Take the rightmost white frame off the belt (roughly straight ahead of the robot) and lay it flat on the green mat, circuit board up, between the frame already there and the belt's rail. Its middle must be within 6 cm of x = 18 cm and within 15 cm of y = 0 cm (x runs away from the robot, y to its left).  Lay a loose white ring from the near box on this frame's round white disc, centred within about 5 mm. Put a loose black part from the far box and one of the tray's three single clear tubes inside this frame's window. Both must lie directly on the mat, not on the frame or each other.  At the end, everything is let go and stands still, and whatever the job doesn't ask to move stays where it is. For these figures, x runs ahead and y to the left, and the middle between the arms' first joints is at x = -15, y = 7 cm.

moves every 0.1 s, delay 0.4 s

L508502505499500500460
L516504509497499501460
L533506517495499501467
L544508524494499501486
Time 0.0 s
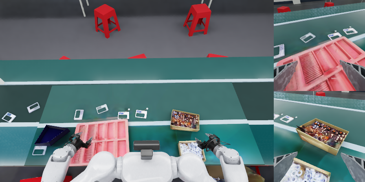C556 R607788348469560574593503537082e607718233 L410787350530559575593500463083e405703240

L555509529493500501500
L560511531492499501500
L563510532492500501500
L564510532492501501500
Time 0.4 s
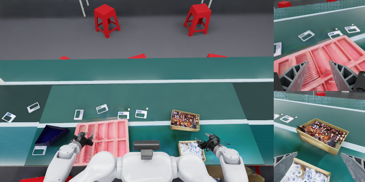C556 R607788348469560574593503537082e607718233 L415789353526563573594500466040e403704242

L563511532492500501500
L563511531491501502500
L562511532491501502500
L561510534492500502500
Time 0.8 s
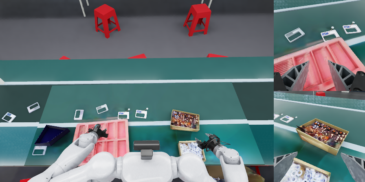C556 R607788348469560574593503537082e607718233 L436794365521572566596499471036e393710260

L560511534493500503500
L560511534493500503500
L560512533492499502500
L560511534492499502500
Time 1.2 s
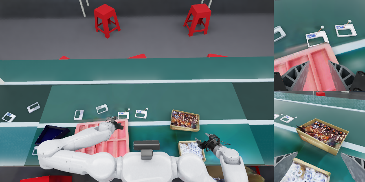C556 R607788348469560574593503537082e607718233 L460800377517582555597497476036e391714300

L559511534492499502500
L559511534492498502500
L553517530492497502500
L548522527493498502500
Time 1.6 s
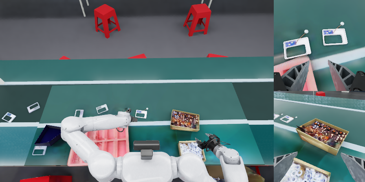C556 R607788348469560574593503537082e607718233 L486806391511589543598498479036e412717336

L530528516494498502500
L517531508495498501500
L505526503496499501500
L501518500497499501500
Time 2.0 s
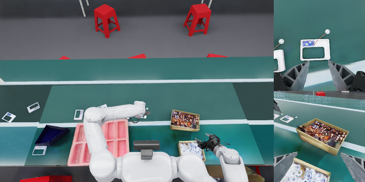C556 R607788348469560574593503537082e607718233 L506811402507594534598499482036e435721350

L500508500
L501503499
hold
hold
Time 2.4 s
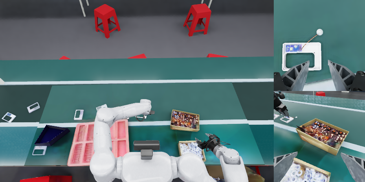C556 R607788348469560574593503537082e607718233 L515823406504596526599500485036e450728353

hold
L499506501
L498511501
L498512501
L499510500
L500507500
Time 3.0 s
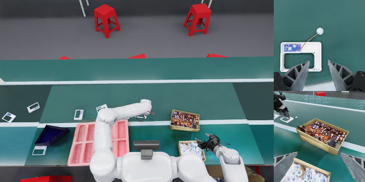C556 R607788348469560574593503537082e607718233 L515824406504597525599500485036e451729353

L500506500
L500503501501501500464
L499501501501501500464
L499500500500500500479
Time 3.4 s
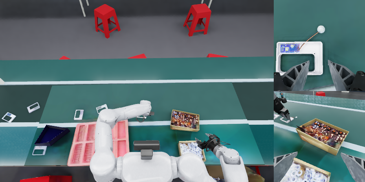C556 R607788348469560574593503537082e607718233 L514828406504597525599500485036e452731352

L500500500500500500485
L500500500500500500485
L500500501500500500485
L500489500
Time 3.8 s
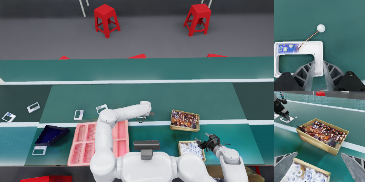C556 R607788348469560574593503537082e607718233 L514830406504597525599500484016e453732352

L500479500
L507468486501499499490
L511464470501498500490
L520477450500497499490
L523492439500496499490
L525500431498496499490
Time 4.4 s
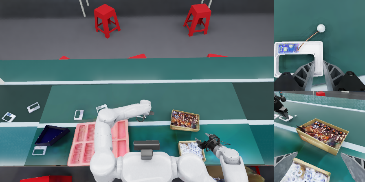C556 R607788348469560574593503537082e607718233 L514826406504597525599500484016e451730353

L525501431499496499490
L523504438499497499490
L520507443499498500490e521504502
L512517467499498500490e519502502
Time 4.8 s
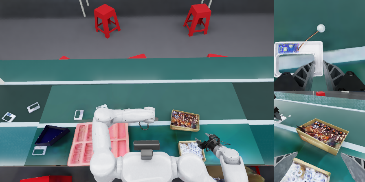C556 R607788348469560574593503537082e607718233 L520817385501596527600501493016e448728353

L505526487500500500490
L499524499
L499518498
L500510500
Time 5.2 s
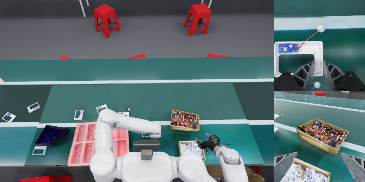C556 R607788348469560574593503537082e607718233 L528819362501597526600500499016e453731352

L500507500e505497501
L501503501500500500514e506494502
L500501502500500501510
L500500501500499500507
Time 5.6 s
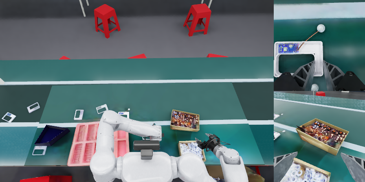C556 R607788348469560574593503537082e607718233 L528828360500597526600500500016e456734352

hold
hold
hold
L500489500
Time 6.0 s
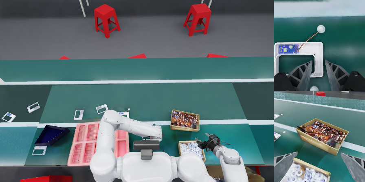C556 R607788348469560574593503537082e607718233 L529829360500597526600500500025e457733352

L500479500
L489463504501502500490
L477453505500504500490
L456466509499510500494
L439484512499515500500e438465487
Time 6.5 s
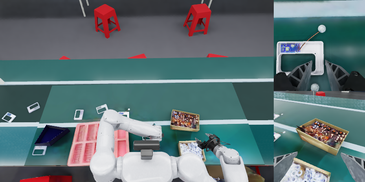C556 R607788348469560574593503537082e607718233 L528826359500597525600500500025e455731352

L426496512498514502500e434468478
L425498512498514502500
L427499512498514501500
L426499511498514501500
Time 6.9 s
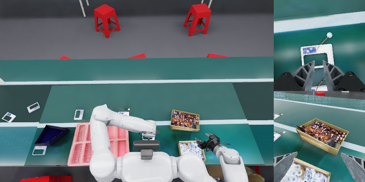C556 R607788348469560574593503537082e607718233 L516813361503597523599500488016e441721352

L426499511498514502500
L426499511498514502500
L429499512498513501500
L430499511498511501500
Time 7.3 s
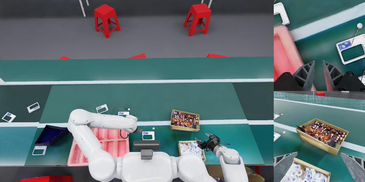C556 R607788348469560574593503537082e607718233 L487812366507598519593500464015e417711340

L447509510499509502500
L462519509499507502500
L482520504498506501500e506495510
L493517502499504501500e509495515
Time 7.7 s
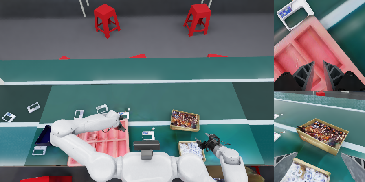C556 R607788348469560574593503537082e607718233 L459812371510599513581500442015e401707324

L499508502
L498503501
hold
hold
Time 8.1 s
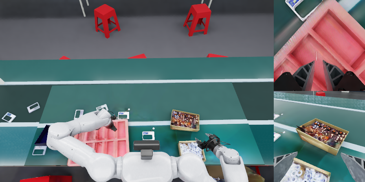C556 R607788348469560574593503537082e607718233 L447818374510599511575500434015e399707321

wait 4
L500505502500497500500
L499510503500494500500
L500511502500496500500
L501509501
L501508501
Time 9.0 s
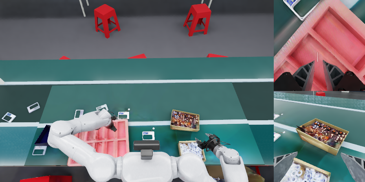C556 R607788348469560574593503537082e607718233 L447820374509599511575500433015e401707323

L501507501e505499508
L501506501e505498507
L500504501
L500502500499499500484
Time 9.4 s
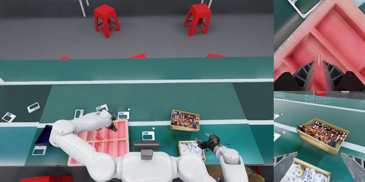C556 R607788348469560574593503537082e607718233 L446824375508599511577500437015e402708325

L501501499499499500484
L500500500500500500495
L500500500500500500495
L501500500500500500495
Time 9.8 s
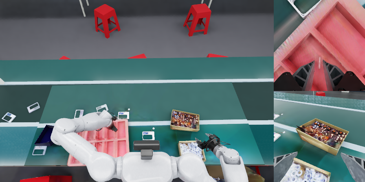C556 R607788348469560574593503537082e607718233 L447826376508599511578501437011e403708327

hold
L500491499
L499482497
L507469496500502499495
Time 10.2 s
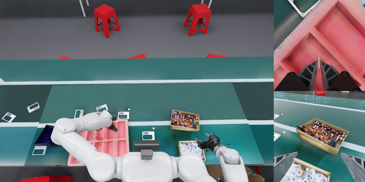C556 R607788348469560574593503537082e607718233 L447826376508599511578500437006e403708327

L515461493500504499495
L537471492501511499495
L554485491501518500495e520484525
L563495487500522500495e531485538
L562499488501522500495
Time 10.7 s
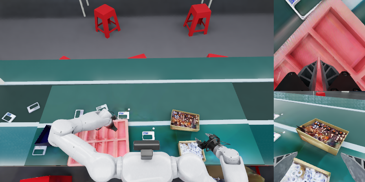C556 R607788348469560574593503537082e607718233 L448818373508599509576500436006e402705325

L562500487500522500495
L563500487499522500495
L563500487500522500495
L562501489500522500495e555494531
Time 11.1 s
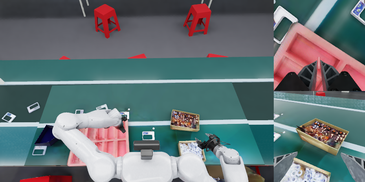C556 R607788348469560574593503537082e607718233 L469812369511599508559500419006e410700333

L556508489500521500495e557497527
L549515493501519501495
L531524494500515501495
L517530497500512500495
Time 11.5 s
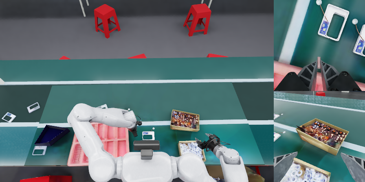C556 R607788348469560574593503537082e607718233 L491812364513599505535500406006e424699344

L504525498500508501495
L500517499500505501495
L500508500
L499503500
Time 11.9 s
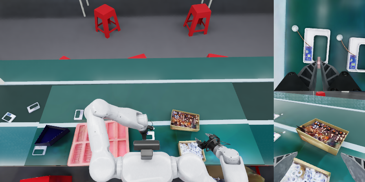C556 R607788348469560574593503537082e607718233 L511819360514599501506500400006e445701353

hold
hold
L500505500
L500509500
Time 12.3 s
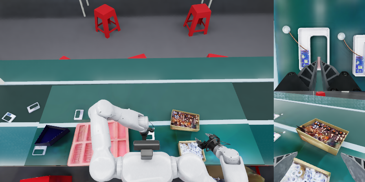C556 R607788348469560574593503537082e607718233 L512824360514599500500500400006e449705354

L500510500
L500508500
L500506500
L500505500
L500503501500500500514
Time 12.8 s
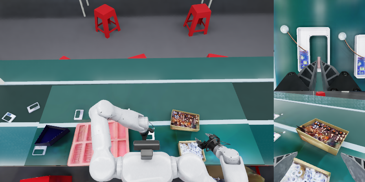C556 R607788348469560574593503537082e607718233 L512826360514599500500500400006e449706355

L500502500500500500509
L500501500500501500505
hold
hold
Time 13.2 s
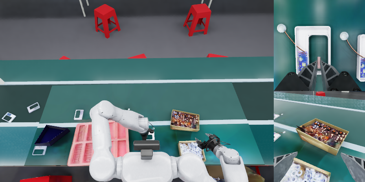C556 R607788348469560574593503537082e607718233 L512829360514599500500500400007e450708355

hold
hold
R495504497497497497460 L499491501
R489508494495493495460 L498482500
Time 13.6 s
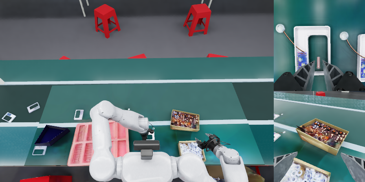C556 R607788348469560574593503537082e607718233 L512829360514599500500500400014e450708355

R478513488490487490462 L489470499500499499540
R471519483486483487481 L480461499500500498540
R464525481483478484493 L461467501500500497540
R461532479480475481500 L446477502501500496535
R466535485482475483500 L437483501500498497523
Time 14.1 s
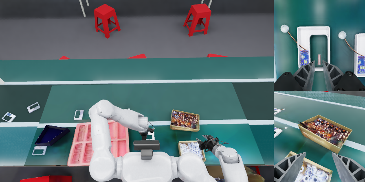C556 R604791346468566568590500543043e609716235 L511824360514599500499500400021e447704354

R473537491484477485500 L437483500500498496509
R484534495486482488500 L442485500500499496500e452487460
R490529498489485491500 L446486500500498497500
R496521499492489493500 L457488501500498497500
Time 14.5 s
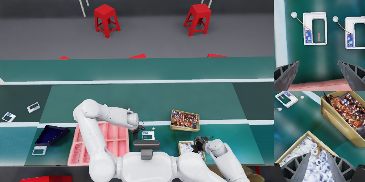C556 R592803339471588538572495569031e618710246 L494813360518598500498500400077e431693346

R497514499495493495500 L465491501500499497500
R499507499498497498500 L476494501
R500503500 L484496501
L493497500
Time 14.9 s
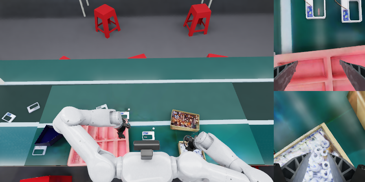C556 R587815337480597515554498584031e627711267 L471807361523597500499500400082e414687332

L497499500
hold
hold
hold
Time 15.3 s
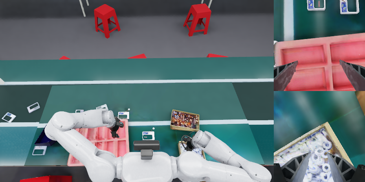C556 R586818337482598511550499587031e629712272 L463805361525597500499500400082e408685325

R500506499
R500511500499501500500
R500512499
R500511500
R500508499
R500506499
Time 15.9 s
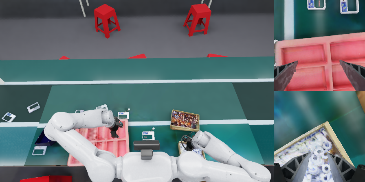C556 R586819337482598511550499587031e629712273 L462805361525597500499500400082e408685325

R500503500500500500470
R500501500500500500470
R500500500500500500481
R500500500500500500481
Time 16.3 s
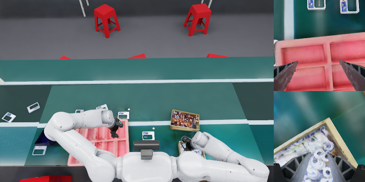C556 R586823337482598510551500586031e629713276 L462805361525597500499500400082e408685325

R500500500500500500481
hold
R500490500
R500479500
R495461506
R489448510
R469459525502497500490
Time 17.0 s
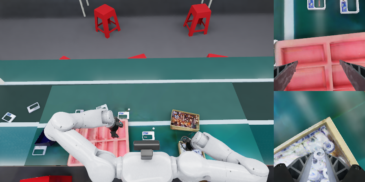C556 R586823336482598510551501586020e629713276 L462805361525597500499500400082e408685325

R453476537503494500490
R441488543502491500490
R440495543501491500490
R440499542501491499490
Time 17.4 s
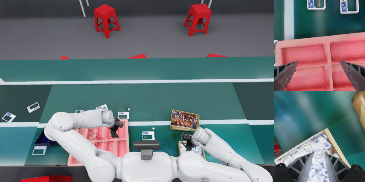C556 R583809338482598509551502586020e628712273 L462805361525597500499500400082e408685325

R440499542501491499490
R439500540501490500490
R439500540501491500490
R448516533500492500490e454499559
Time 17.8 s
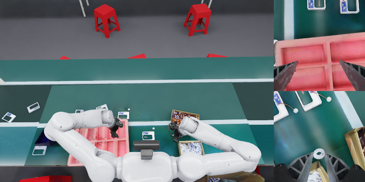C556 R564805353481598508545501589020e629713296 L462805361525597500499500400082e408685325

R456532528501493500490e452501550
R478539516501494498490
R490539505500495499490
R499531498499497499490
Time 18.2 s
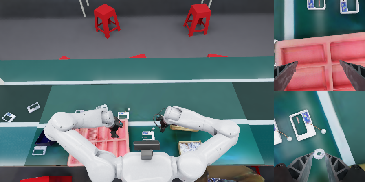C556 R541804370480598507536500593020e616715326 L462805361525597500499500400082e408685325

R500521497
R499510498e493498505
R500503499e495495504
R501498503
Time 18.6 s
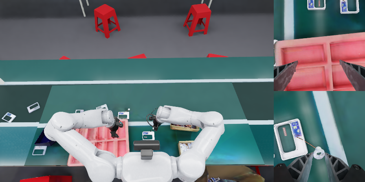C556 R530820378480598507527499596020e603718340 L462805361525597500499500400082e408685325

R500498503
hold
hold
hold
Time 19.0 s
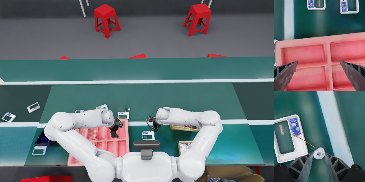C556 R530824377480598505527500596020e600718342 L462805361525597500499500400082e408685325

hold
hold
R501505500
R502510500
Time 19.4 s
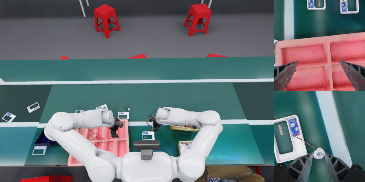C556 R530824378480598506527500596020e600718342 L462805361525597500499500400082e408685325

R502511498
R501510498
R500508499
R501507498e495497504
R501504499500499500514e495495504
R501500501500499499511
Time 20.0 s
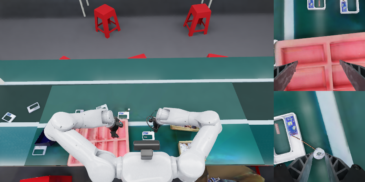C556 R531826378480598506527500596020e600719342 L462805361525597500499500400082e408685325

R500500501500500500508
hold
hold
hold
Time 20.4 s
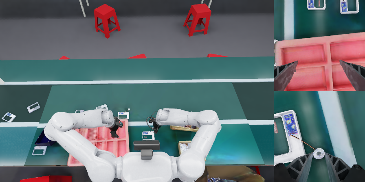C556 R531829378480598506526500597026e598719343 L462805361525597500499500400082e408685325

hold
R501491499
R500481499
R499462501
R499449502
R514446513501499500493
